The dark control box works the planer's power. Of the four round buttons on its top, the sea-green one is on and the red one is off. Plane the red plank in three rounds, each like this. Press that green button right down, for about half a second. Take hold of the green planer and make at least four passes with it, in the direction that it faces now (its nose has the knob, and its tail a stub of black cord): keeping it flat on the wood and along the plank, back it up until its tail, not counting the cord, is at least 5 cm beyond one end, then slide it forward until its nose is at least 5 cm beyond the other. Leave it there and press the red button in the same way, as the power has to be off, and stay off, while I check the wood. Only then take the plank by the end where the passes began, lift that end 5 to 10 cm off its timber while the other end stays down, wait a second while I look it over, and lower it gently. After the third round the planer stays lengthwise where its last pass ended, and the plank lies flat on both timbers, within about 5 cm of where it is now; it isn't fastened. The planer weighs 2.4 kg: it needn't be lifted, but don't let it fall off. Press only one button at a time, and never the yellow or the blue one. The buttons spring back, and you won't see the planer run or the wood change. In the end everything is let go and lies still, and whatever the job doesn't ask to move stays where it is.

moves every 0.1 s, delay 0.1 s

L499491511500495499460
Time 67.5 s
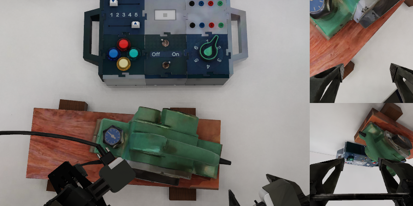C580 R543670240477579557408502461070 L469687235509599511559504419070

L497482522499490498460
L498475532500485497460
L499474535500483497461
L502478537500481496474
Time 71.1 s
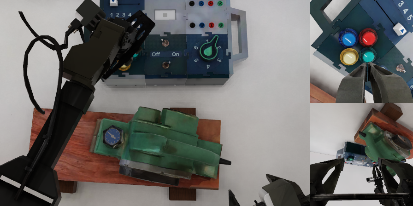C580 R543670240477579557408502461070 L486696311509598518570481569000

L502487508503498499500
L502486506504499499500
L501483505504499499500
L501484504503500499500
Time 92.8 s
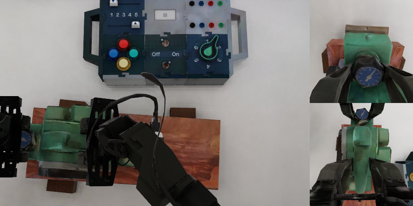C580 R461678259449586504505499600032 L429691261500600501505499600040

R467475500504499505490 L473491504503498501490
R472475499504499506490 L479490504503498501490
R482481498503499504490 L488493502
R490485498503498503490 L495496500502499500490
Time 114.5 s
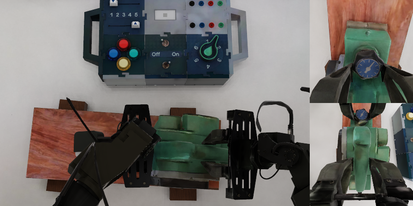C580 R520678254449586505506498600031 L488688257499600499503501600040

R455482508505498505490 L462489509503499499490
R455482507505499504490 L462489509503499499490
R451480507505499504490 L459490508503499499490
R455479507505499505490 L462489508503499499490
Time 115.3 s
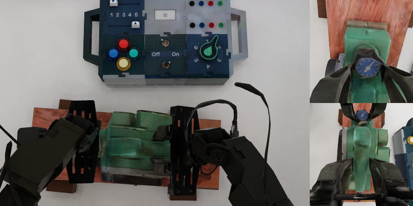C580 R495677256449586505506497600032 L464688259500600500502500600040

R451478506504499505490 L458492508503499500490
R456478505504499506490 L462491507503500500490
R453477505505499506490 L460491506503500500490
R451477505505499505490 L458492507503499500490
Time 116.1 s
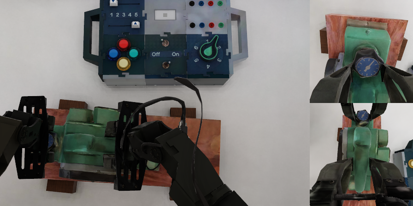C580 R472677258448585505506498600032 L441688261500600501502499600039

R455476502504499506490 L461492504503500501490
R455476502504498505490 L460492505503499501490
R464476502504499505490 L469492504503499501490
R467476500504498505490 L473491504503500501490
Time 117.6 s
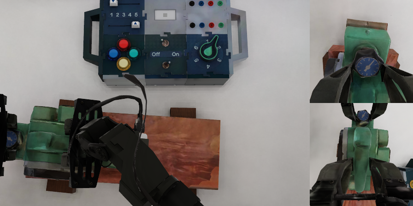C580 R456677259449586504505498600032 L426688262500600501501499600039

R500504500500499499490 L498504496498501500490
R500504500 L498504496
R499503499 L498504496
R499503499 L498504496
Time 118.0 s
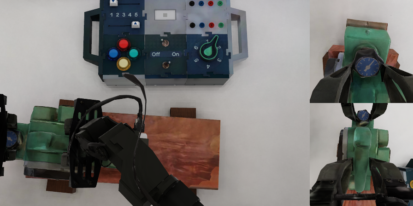C580 R456677259449586504505498600032 L426688262500600502501499600039

R500503500 L498504496
R500503500 L498504497
R499503499 L498504497
R499503499 L498504497
R500503500 L498504497
R499503499 L498504497
R499503499 L498504497
R500503500 L498504497
R499503499 L498504497
R500503500 L498504497
R499503499500499500539 L498504497498501500532
R500503500500499500539 L498504497498501500532
R500501500500499500533 L498504497499500501527
R501496503501500501513 L497502498500500501509
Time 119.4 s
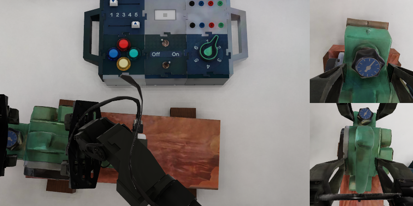C580 R456679257450587502503499600068 L426688262501600501502499600068

R501495504 L498501497
R501494504 L498500498
R502494504 L498500497
R501494504 L498500498
R509483503500502501500 L498486498
R516471503499503502500 L498471498
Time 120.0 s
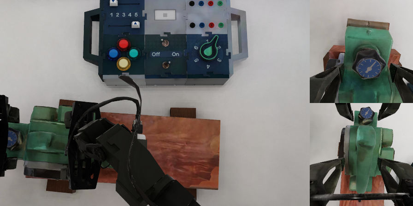C580 R456679257450587502503500600069 L426689261500600500502500600069

R522459504499504503500 L498459501501499500500
R525453506499505504500 L498454504
R530457507497507504500 L499459513502497500500
R534461505495508505500 L499464521502495499500
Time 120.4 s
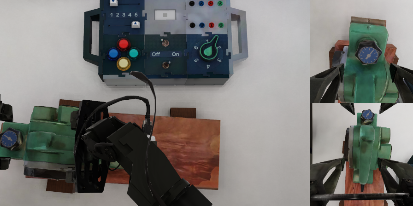C580 R462669256449586500505503600069 L426676262501600499501501600069

R539470505493510506500 L503478531503493499500
R542477504492512506500 L505492535503492498500
R544486503490513507500 L512500535503491498460
R544491503489514508500 L520501533503490497460
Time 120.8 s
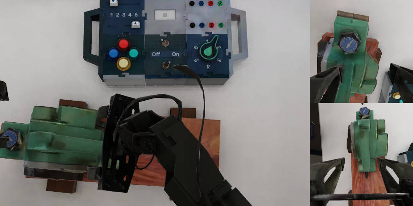C580 R475663256444583496516515598069 L428672273503600502492498600057

R544498502488514508500 L527501531504490497460
R542500502489514508500 L529500530504489497462
R542503501489513507500 L530500527504489497474
R541504501489513507500 L531499526504489497492
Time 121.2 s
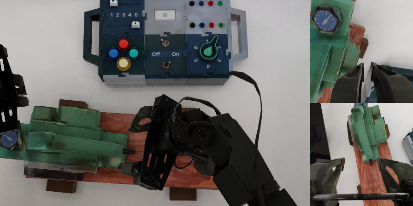C580 R489665255438578492528531591069 L438674283506600506478495597000

R541505501488514508500 L532499526504489497500
R542506501488514508500 L532498525504489497500
R542505501488514508500 L532498525505489497500
R541506501488514507500 L532498525505489497500
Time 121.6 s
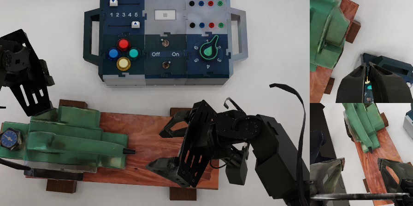C580 R502669254431571490537547580069 L449675292508599511464493593000

R541506501488514507500 L532498525505489497500
R541506501488514507500 L532498525504489497500
R541507500488514508500 L531498525505489497500
R541508500487514507500 L531499525505489497500
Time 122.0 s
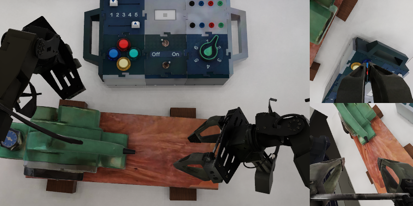C580 R516673254424565490544561566069 L461677301510598516450491586000

R541509500487514507500 L530500525505489497500
R541511499486514507500 L530501525505489497500
R541513499486514508500 L529504525505490497500
R540513499486514508500 L528507525504490497500
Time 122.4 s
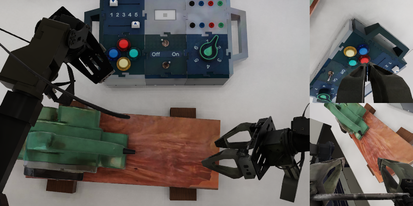C580 R529676253419557492547573549069 L472681309511597521438490578000

R539517499486514508500 L525512524504492498500
R537519499485515508500 L522516522504493498500
R533524499485515508500 L519519521504494498500
R529528499486514507500 L518520520504494498500
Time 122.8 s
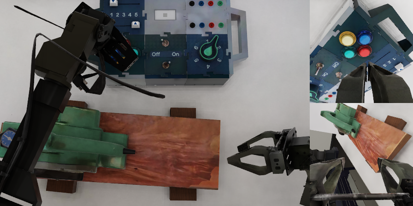C580 R541683253413550496547583529069 L480690316511596524431490572000

R520533499487513507500 L512508514503496499500
R514536499488512506500 L505496508503498499500
R507536500490511505500 L501489504
R504531499492509504500 L499487504
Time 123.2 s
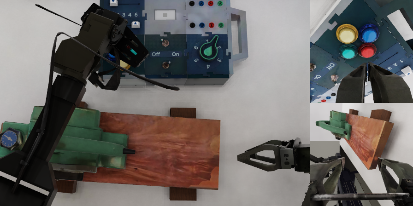C580 R545695253410544500544589513069 L483695319511596526429490569000

R502526500493507504500 L499487503
R503515500495506503500 L498488503
R503512500496505502500 L499488502
R504512500497505502500 L499488502
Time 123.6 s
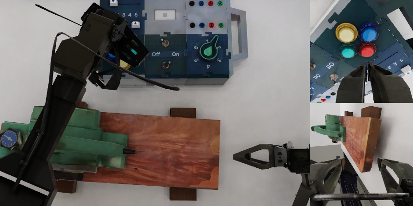C580 R545702253409542502542591506069 L483695319511596526429490569000

R503513500496505502500 L498488502
R503510500496505502500 L498487503
R504508500497505502500 L499488502
R504507500498504501500 L499489502
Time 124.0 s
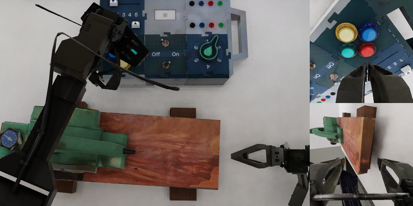C580 R544706253409541503541591503069 L483695319511596526429489569000

R504507499497504501500 L499488503
R503506499497504501500 L499489502
R503506499497504502500 L499488502
R503504499498503502500 L499488502
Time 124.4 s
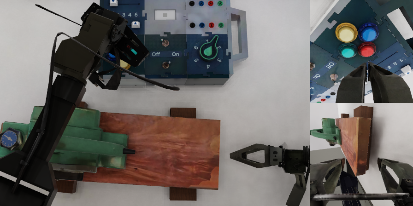C580 R544708253409540504540591501069 L483695319511596526429489569000

R504502499498503501500 L498489502
R504500500499503501500 L499488502
R504500500499503501500 L498489502
R504500499499503501500 L500489502
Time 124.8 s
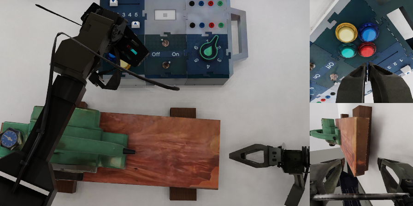C580 R544708253408540504540592501069 L483695319511596526429489569000

R504500499498502501500 L499489502
R504499499498502501500 L499489502
R504500499498502501500 L500489502
R505499499498503501500 L500489502
R505499500498503501500 L499490502
R505499500498503501500 L499490502
R505499500498503501500 L500493501
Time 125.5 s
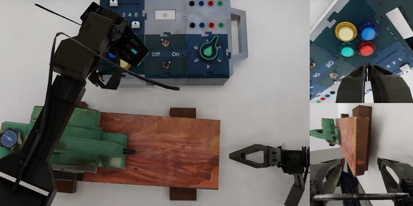C580 R544709253408540504540592501069 L483694320511596527428489569000

R505499500498503501500 L499495502
R505499500498503501500 L499495502
R503499499 L500495501
R502499499 L500497501
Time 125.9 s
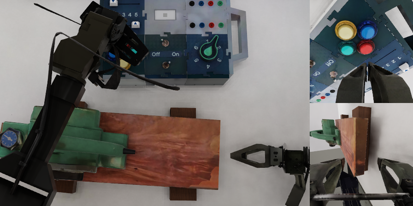C580 R545709253408540505540592500069 L483693320511596527428489569000

R502499499 L500496501
R502499499 L500497501
R502499499 L500496501
R502499499 L499497501
R502499499 L500497501
L500496501
L500497501
L500496501
L500497501
L499498501
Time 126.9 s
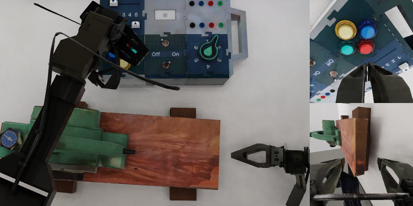C580 R545708253408539506539592499069 L483693320511596527428489569000

L500497501
L499498501
L500497501
L496511501
L493523501
L493531500
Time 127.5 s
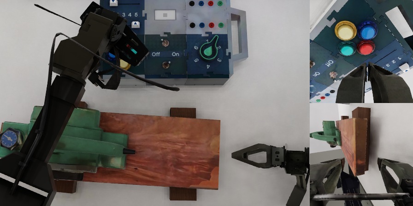C580 R545708253408539506539592498069 L483696320511595528428489569000

L494529500499499500500
L495529498497499501500
L495533495495500502500
L496530495495500502500
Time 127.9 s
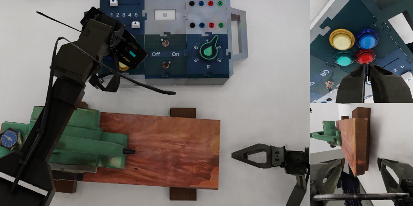C580 R545708253408539506539592498069 L482701320511595528428489568000

L496524495496500502500
L497510498498500501500
L498501500500500500500
L498489500
L498478500
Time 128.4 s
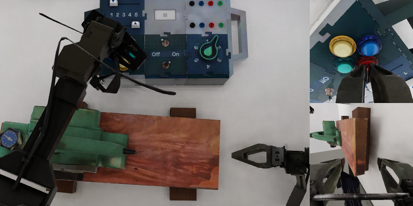C580 R545708253408539506539592498069 L482702320511596527428489568000

L498466500
L499460501
L501458497
L503459492500500499500
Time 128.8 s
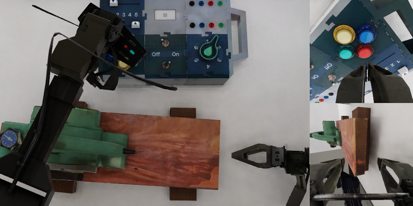C580 R545708253408539506539592498069 L481691319511596526428489568000

L506463485499500499500
L511466479
L515471474498501500500
L517474470
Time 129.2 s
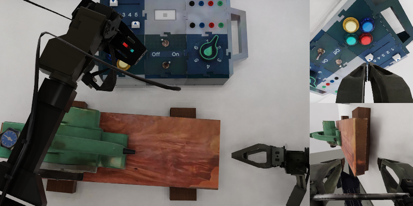C580 R545708253408539506539592498069 L483678314511596526427490568000

L511486479
L505495490
L501502496
L499504498
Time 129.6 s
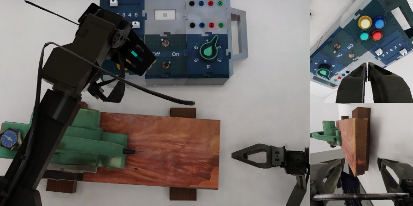C580 R545708253408539506539592498069 L487674309512596525428491569000

L500504498
L500504498
L500504498
L500504498
L500503499
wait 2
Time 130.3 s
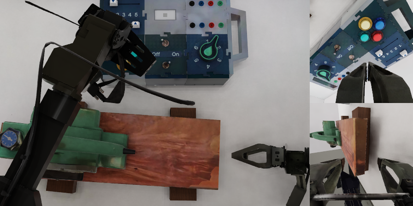C580 R545708253408539506539592498069 L486674309511596525428491569000

hold
L500502499
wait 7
R490503501
R481506501
R473508502
R468508502
R468507502
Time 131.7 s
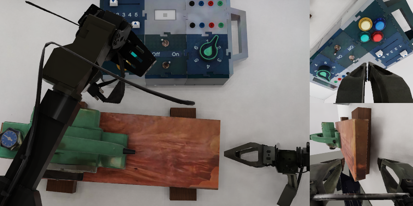C580 R539710254408539507539592497069 L486674309511596525428491569000

R469506501
R479504500501499500460
R489502499501499500460
R496502499501499500460
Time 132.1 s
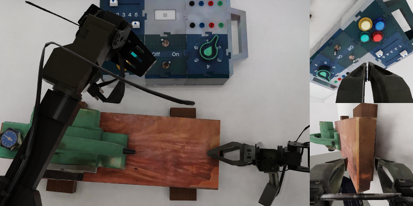C580 R532712255408540507540592497041 L486674309511596525428491569000

R496500499501499500460
R497500499501499500460
R497500500501499500460
R496496499501498499490
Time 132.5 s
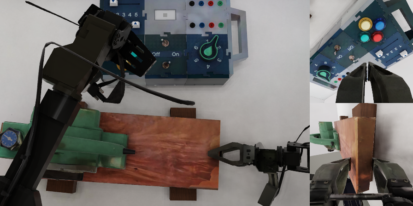C580 R532712255408540507540592497041 L486674309511596525428491569000

R496492500501499498490
R496485500500499496490
R495478501501499494490
R493472501501498493490
R493469502501498492490
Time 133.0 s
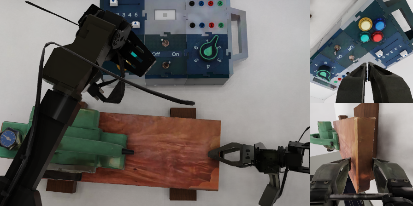C580 R532707254411545506545589496041 L486674309511596525428491569000

R492469502502499492490
R492470502502499492490
R491473502502499493490
R491476503503498494490
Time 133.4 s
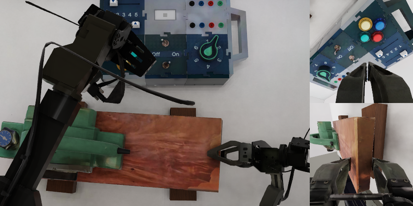C580 R530698254416554506554584495041 L486674309511596525428491569000

R492481502502498496490
R493485502503498497490
R494489503503498498490
R494491503503498499490
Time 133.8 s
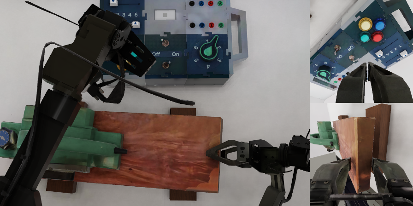C580 R530695254418557506557582494041 L486674309511596525428491569000

R495493503503498500490
R495494503503498500490
R495494503503498500490
R495494503503498500490
R495494503503498500490
R495494503503498500490
R495494503503498500490
R495494503503498500490
R495495503503498500490
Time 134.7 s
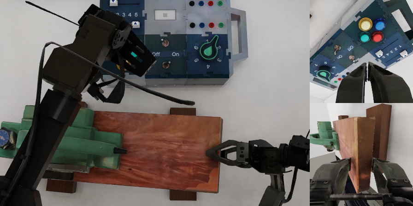C580 R529694254418558505557582494041 L486674309511596525428491569000

R496496502
R497496502
R497496503
R497496503
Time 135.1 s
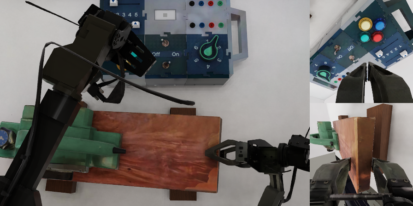C580 R529694254418558505557582495041 L486674309511596525428491569000

R497496502
R498496502
R498496502
R498496502
R498495502
R498496502
R498496502
R498496502
R498496502
R498497502
R499497502
R499497501
R499496502
R499496503
R499496502
R499497502
R499497502
R499497502
R499497502
R499497502
R499497502
R500497501
R500498501
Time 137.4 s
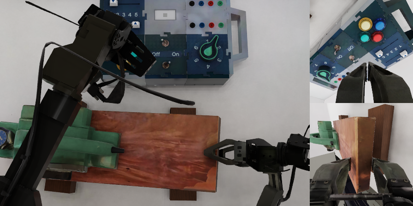C580 R528694254418558505557582496041 L486674309511596525428491569000

R501498501
R501498501
hold
R501498501
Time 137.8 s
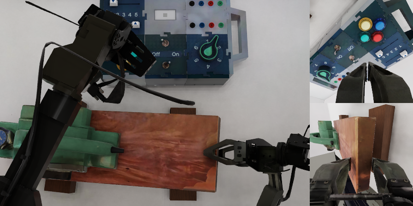C580 R528694254418557505557582496041 L486674309511596525428491569000

R501498501
R501499501
hold
hold
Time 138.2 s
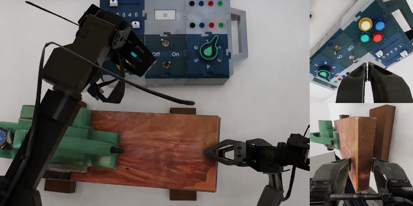C580 R528693254418557505557582497041 L486674309511596525428491569000

R502505501500500502490
R505511501500501503490
R508520501499501506490
R511528500498501507490
R512531500498502508490
